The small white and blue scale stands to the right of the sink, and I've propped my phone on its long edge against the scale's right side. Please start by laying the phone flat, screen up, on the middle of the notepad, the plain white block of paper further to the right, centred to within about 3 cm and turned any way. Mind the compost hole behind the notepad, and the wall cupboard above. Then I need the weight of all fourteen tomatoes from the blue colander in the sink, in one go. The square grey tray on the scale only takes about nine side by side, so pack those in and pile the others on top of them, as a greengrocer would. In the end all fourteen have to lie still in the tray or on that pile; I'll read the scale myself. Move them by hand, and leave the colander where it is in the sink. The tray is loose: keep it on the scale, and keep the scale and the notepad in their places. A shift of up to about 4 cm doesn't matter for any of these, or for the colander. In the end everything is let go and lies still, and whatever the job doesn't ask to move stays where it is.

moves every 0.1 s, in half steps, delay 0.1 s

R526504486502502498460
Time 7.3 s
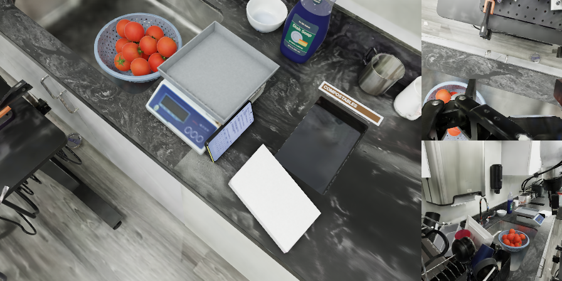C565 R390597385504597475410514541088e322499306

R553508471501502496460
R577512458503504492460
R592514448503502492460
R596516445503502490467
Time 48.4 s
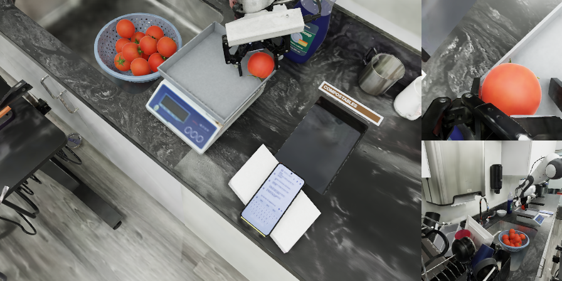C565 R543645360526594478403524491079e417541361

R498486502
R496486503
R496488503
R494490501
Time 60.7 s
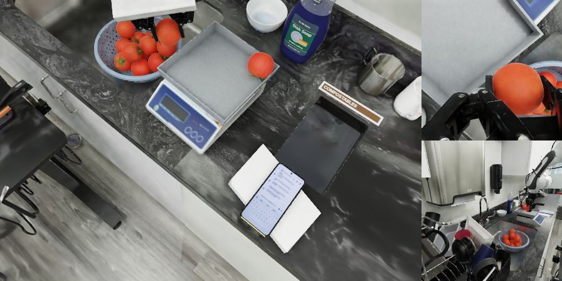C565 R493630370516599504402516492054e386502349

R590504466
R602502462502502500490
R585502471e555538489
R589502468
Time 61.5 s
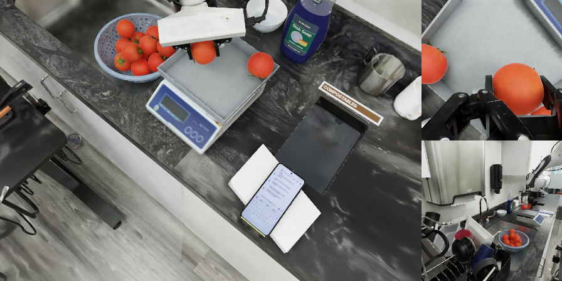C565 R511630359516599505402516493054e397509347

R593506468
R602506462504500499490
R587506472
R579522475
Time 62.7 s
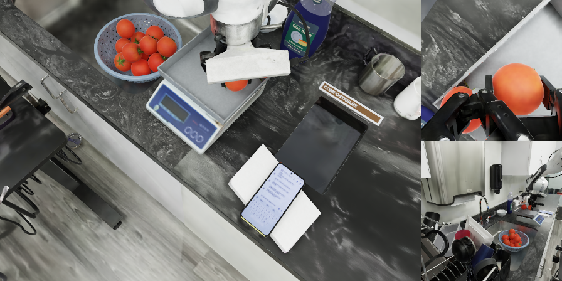C565 R529640349514599506401514492054e412525344

R528514500
R528516500501502494490
R528518500501502494490
R528514500501502494490
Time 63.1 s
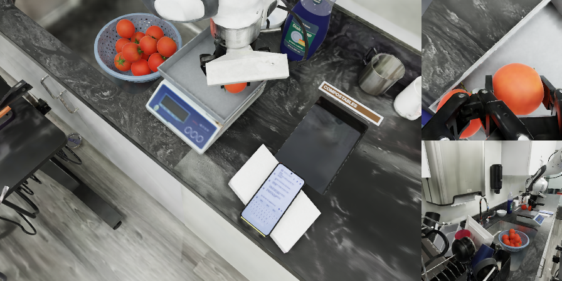C565 R528642349513599506401514492054e413526344

R530508500501502494490
R530504500501502494490
R530500500501502494490
R528500500501502494490
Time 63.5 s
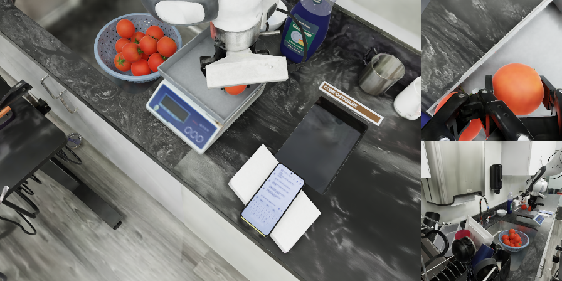C565 R529643349513599506401514493054e413527344

R528502500501502494490
R524502501
R516504500
R510502501
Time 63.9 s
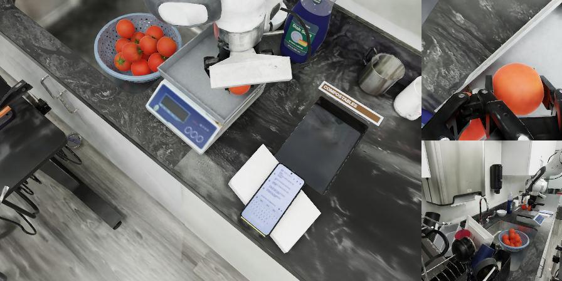C565 R531643349515599506401515493054e414527344

R504500501
hold
hold
hold
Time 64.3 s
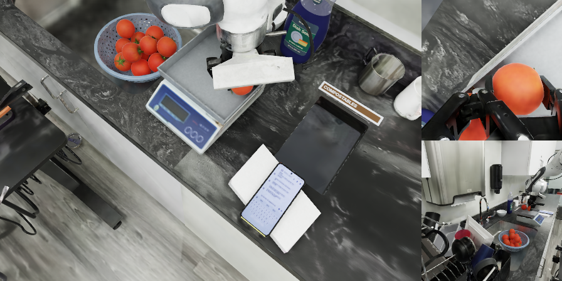C565 R532643349516599506402516493054e415529344

hold
hold
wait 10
R496500501500500500524
R496500501500500500524
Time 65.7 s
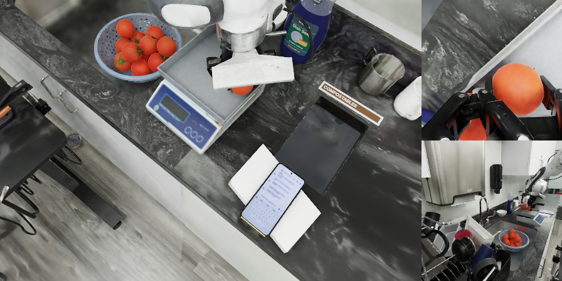C565 R532643349516599506402516494054e415529344

R496500501500500500524
R498500498498500500517
R498500498498500500508
hold
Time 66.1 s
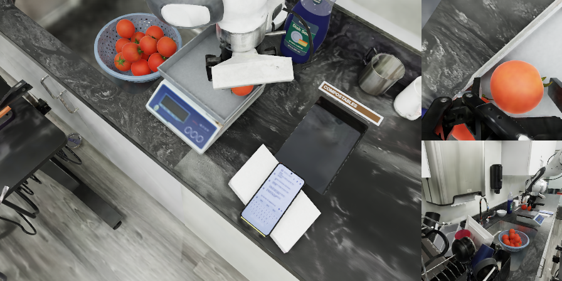C565 R532644349516599506402516494078e415529344

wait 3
R499498496
R499498496
R499498496
R494464497
R490430499
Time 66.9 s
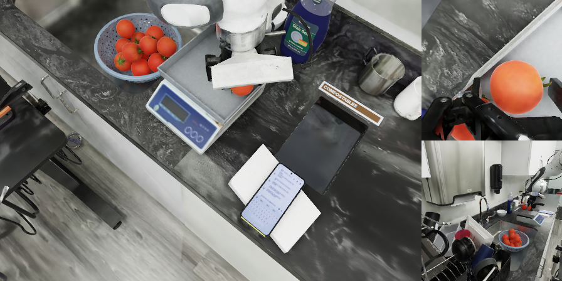C565 R532644349516599506402516494078e414528344

R464424517500506502500
R436432535501512506500
R417450543501516508500
R404472551499518510500
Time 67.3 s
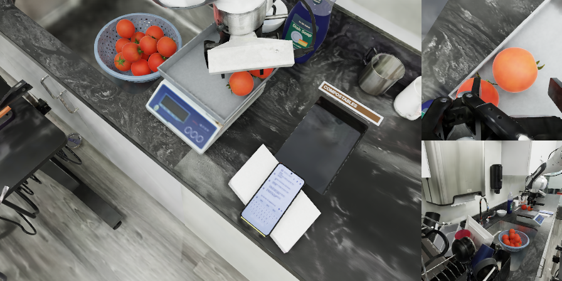C565 R532636351518598506402518496078e411524345

R398484552499518510500
R398492552499520508500
R424494536499514506500
R426494536499514504500
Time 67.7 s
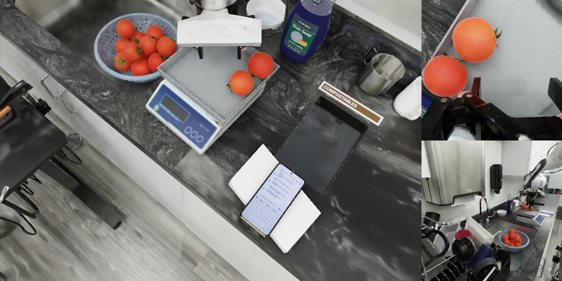C565 R518633361514599504401513507078e404515349

R426492536499516504500
R419494543499520504500
R434492535500514502500
R430494537500516502500
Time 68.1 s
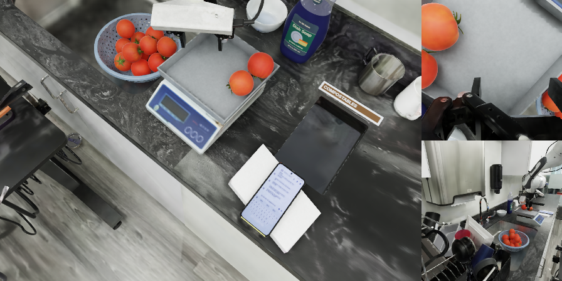C565 R508633368511599503402511515078e398511352

R428498538501518504500
R421500543499520504500
R438498534499514504500
R436504537498514502500
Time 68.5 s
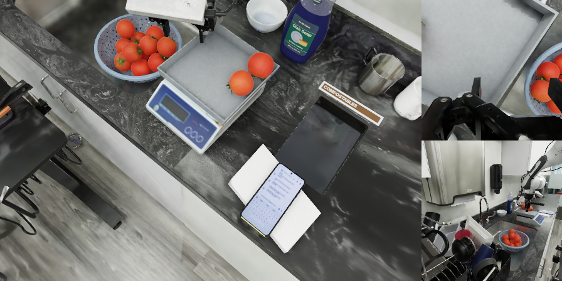C565 R500634373510600503403509523078e394508353

R435508539501518504500
R427514542499520504500
R442510534498516502500
R442514536498514502500
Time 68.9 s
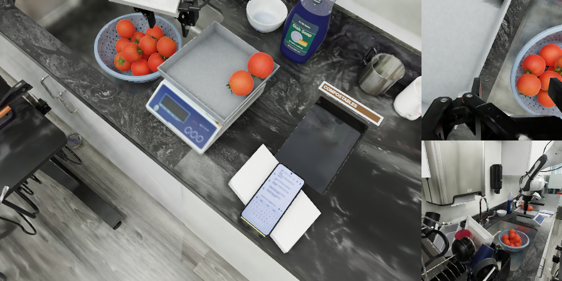C565 R489637381507600501406506533078e390506356

R440520536500516502500
R433526541501518504500
R448520531500514502500
R448526533500514502500
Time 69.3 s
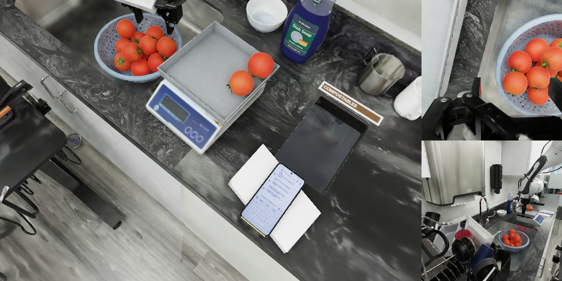C565 R480641387505600501409505541078e387505358

R448532535500516502500
R441540540501520504500
R454532534501516504500
R455538538503516504500
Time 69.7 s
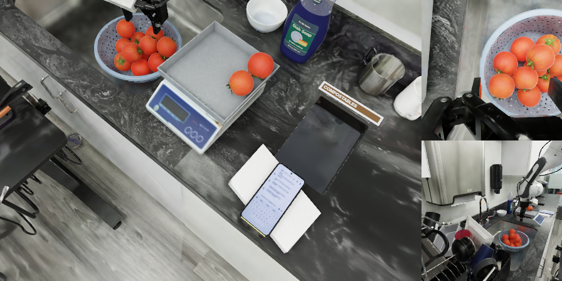C565 R471646392504600500412503548078e386505361

R455546540503518504500
R451556545503518504500
R461550539503516504500
R470552536503512504500
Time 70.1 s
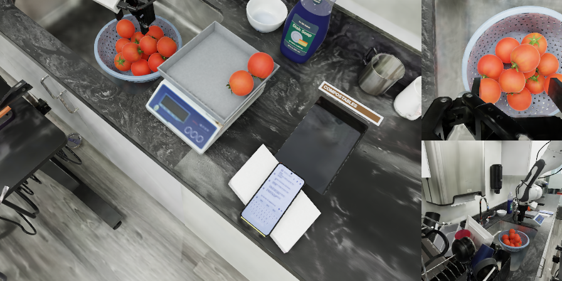C565 R464652397502600499416502555078e385506364

R480548529503510504500
R487546524503510504500
R491542521502508502500
R492538519502508502500
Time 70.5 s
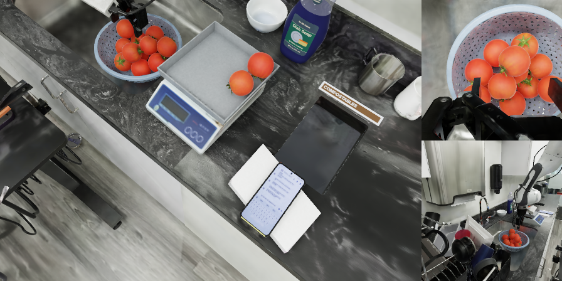C565 R459657400501600499419501559078e386508367

R494532519502506502500
R494530519502506502500
R496528519502504502500
R496526519504504501500
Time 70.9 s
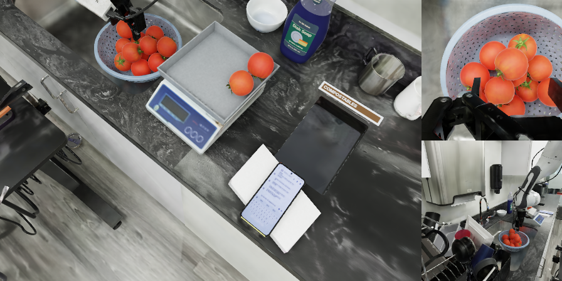C565 R458661401501600499421501561078e388510369

R496526519504504501500
R498520516
R500516514
R502512512
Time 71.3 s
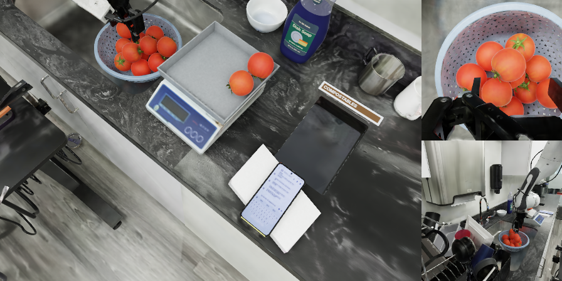C565 R457663402501600499421501561078e388511370

R504510512
R504510512
R503510510
R505508507
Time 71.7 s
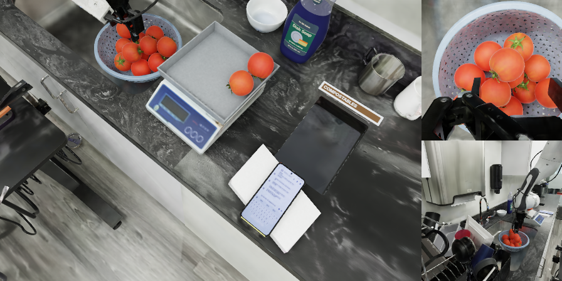C565 R456664403501600500422501562078e389511370

R509504505
R508502503
R508500501
hold
